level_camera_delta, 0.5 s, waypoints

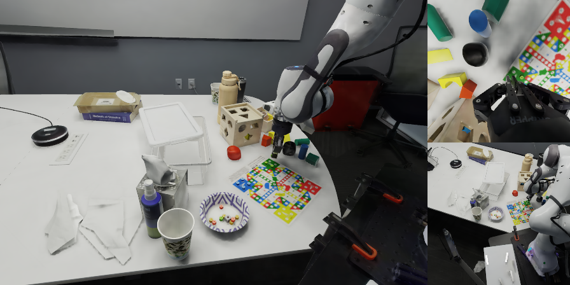R 264 550 745, -1 100 0, -22 0 -97, 11. Camera 590, 2 56 83, 100 -4 0

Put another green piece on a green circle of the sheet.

R495523501500497499489
